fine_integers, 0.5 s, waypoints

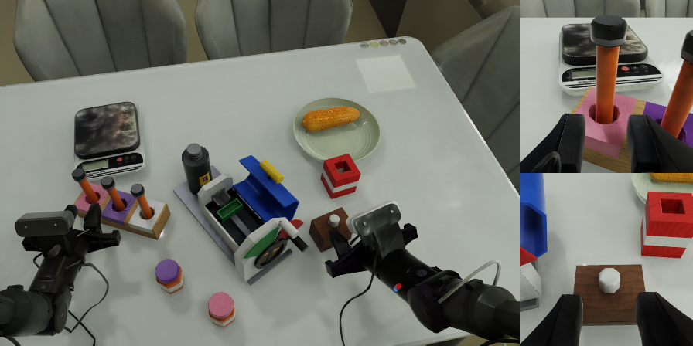R 324 -197 90, 79 23 -57, 28 -96 0, 34. L 452 261 68, 95 -12 -28, -12 -99 1, 25. Camera 13 7 743, 57 -9 -82, -16 -99 0
32433,-19744,8986,-26426,-3735,-13890,3366,45186,26108,6839,24470,-1428,18333,2537

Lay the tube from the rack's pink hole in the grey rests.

32430,-19755,8978,-26436,-3749,-13890,3518,49503,25794,6269,24398,-1448,18439,2596
